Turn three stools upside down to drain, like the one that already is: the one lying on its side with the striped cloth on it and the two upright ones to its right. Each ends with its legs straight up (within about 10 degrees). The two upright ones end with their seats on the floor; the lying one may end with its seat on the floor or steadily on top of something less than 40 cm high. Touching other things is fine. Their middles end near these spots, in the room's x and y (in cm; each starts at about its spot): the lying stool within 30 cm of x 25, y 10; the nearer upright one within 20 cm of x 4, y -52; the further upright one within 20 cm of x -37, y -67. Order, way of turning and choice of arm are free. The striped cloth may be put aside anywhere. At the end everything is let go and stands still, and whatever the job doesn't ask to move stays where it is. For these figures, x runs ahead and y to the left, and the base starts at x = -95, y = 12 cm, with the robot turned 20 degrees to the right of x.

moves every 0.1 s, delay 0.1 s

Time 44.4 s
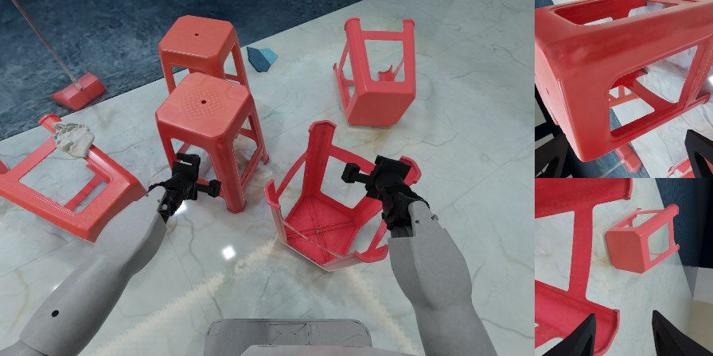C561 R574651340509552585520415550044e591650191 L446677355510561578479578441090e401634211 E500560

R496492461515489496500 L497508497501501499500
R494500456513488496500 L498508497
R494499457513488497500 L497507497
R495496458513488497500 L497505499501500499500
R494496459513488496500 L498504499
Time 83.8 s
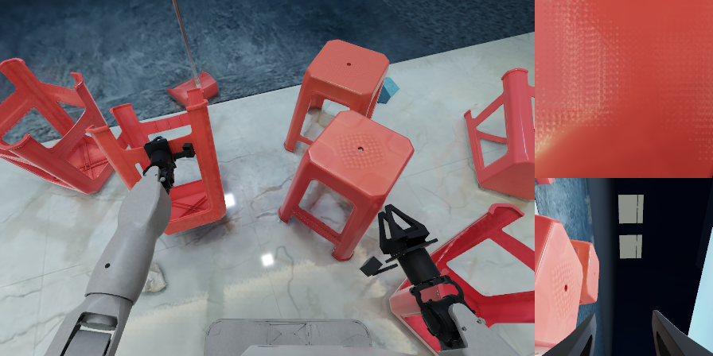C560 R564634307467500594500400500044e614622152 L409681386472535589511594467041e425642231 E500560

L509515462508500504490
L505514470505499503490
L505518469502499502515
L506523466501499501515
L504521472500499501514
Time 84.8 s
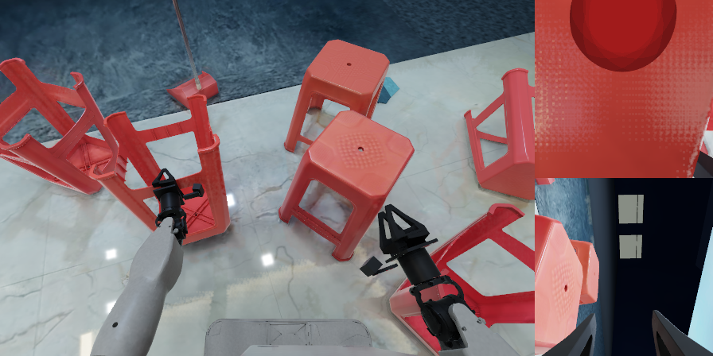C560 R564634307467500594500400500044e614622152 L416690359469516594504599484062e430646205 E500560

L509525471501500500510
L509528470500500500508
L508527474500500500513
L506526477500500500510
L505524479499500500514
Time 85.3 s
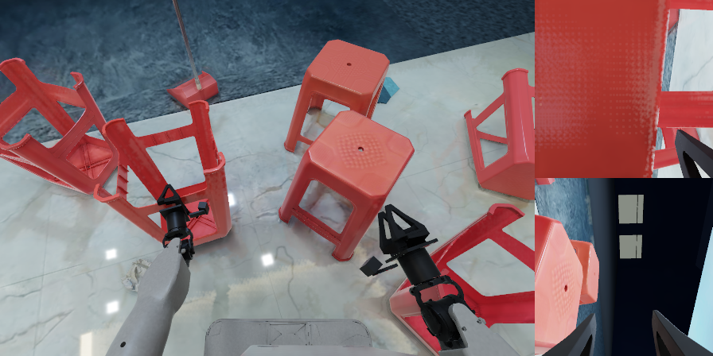C560 R564634307467500594500400500044e614622152 L421698347469510595503600491080e434646198 E500560

L505523481499500500510
L504521484499501500505
L503519486
L504514486
L505510486
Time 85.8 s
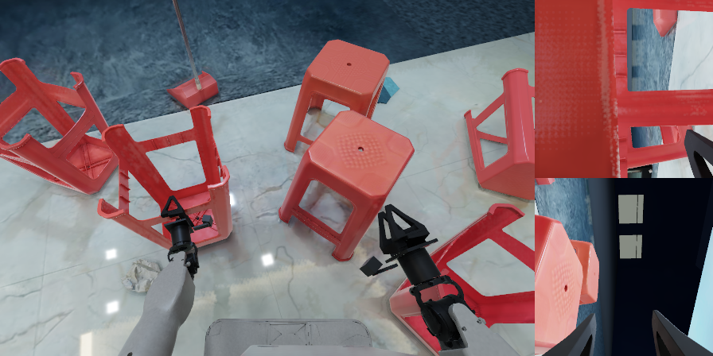C560 R564634307467500594500400500044e614622152 L423704341470508595502600492089e437646194 E500560

L503507487
L501505492
L501501495
L501497497
L501497495
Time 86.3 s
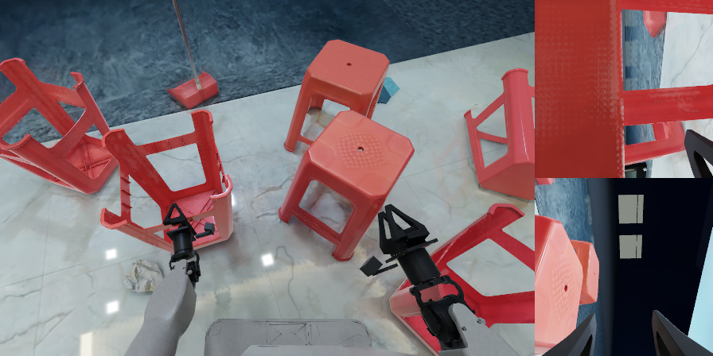C560 R564634307467500594500400500044e614622152 L425707336470511595503599489089e437646190 E500560

L501499493
L501499494
L500499497
hold
L499498502
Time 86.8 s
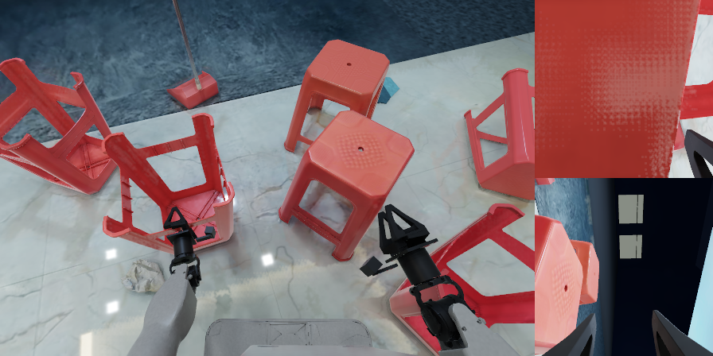C560 R564634307467500594500400500044e614622152 L425707333470512595503599489089e437645188 E500560

L499498502
hold
hold
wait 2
L504499487
L508497474
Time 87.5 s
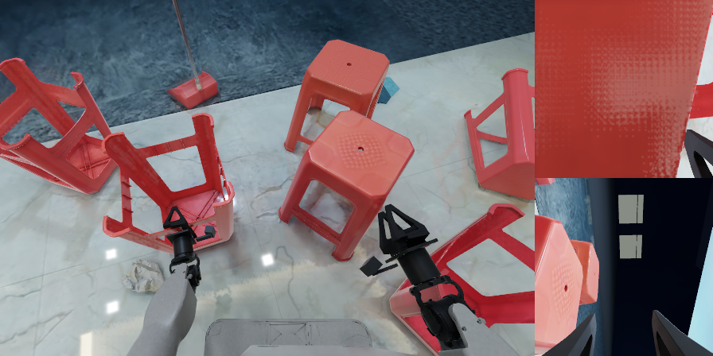C560 R564634307467500594500400500044e614622152 L425705333470511595503599489089e437645185 E500560

L515498464
L521506458499502500500
L523505460499503500500
L530502472499505499500
L536498485500507499500
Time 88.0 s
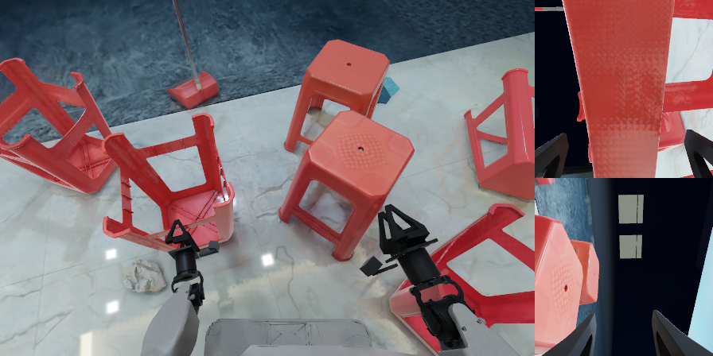C560 R564634307467500594500400500044e614622152 L433702318473510596502600491089e438642175 E500560

L540497491500509500500
L525499494500506500500
L525500497500506500500
L530500500500507500500
L539498502500510500500
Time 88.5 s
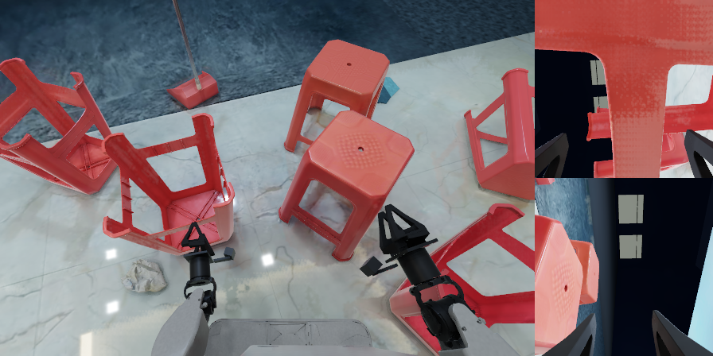C560 R564634307467500594500400500044e614622152 L447699318483508598501600492089e438641172 E500560

L527498502500507499500e494501504
L526497503500506500500
L529498504500508500500
L537496505501509500500
L527498503500506500500
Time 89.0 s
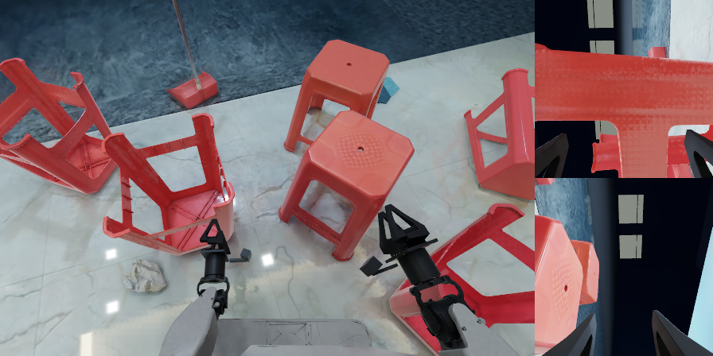C560 R564634307467500594500400500044e614622152 L464696320498506600500600494089e436641175 E500560

L526498503500506500500
L532497503500508500500
L541496504500510499500
L527498503500507499500
L525498504501506500500
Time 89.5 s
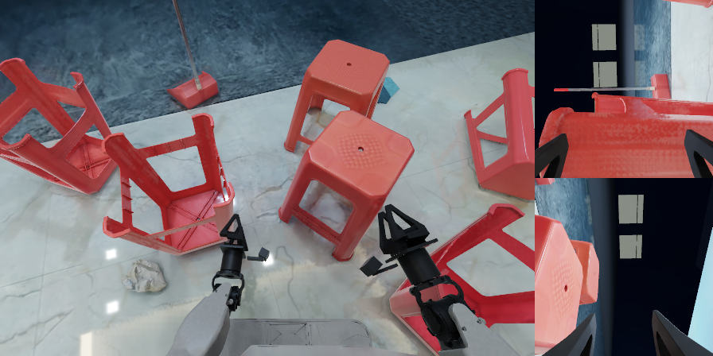C560 R564634307467500594500400500044e614622152 L478693323509506599501600494089e436643178 E500560

L531498504501508500500
L540497504500510500500
L526500502500506500500
L525499503500506500500
L532498503500508500500e499504513
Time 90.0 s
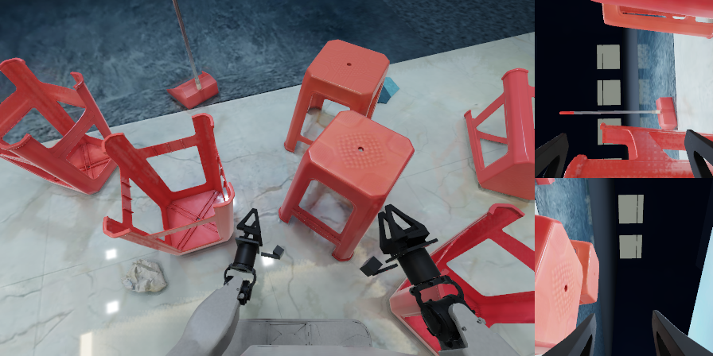C560 R564634307467500594500400500044e614622152 L492689326521503598500600497089e436644184 E500560

L540497504500510500500
L526498504501507500500
L523499504500506500500
L531500503500508500500
L540498503500510500500
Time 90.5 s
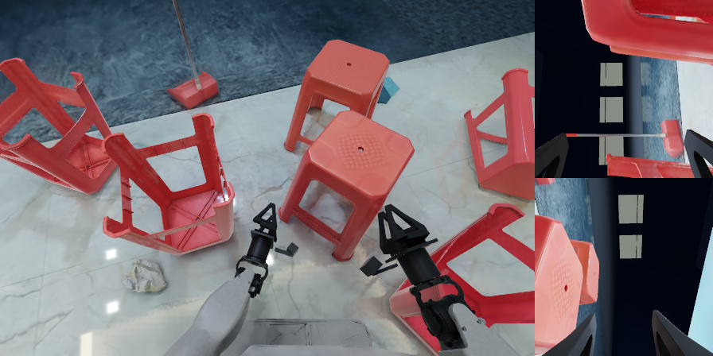C560 R564634307467500594500400500044e614622152 L508686328535502594500600498089e437646190 E500560

L527499503500506500500
L526498503500506500500
L532499503500508500500
L539499503500510500500
L527498504501506500500
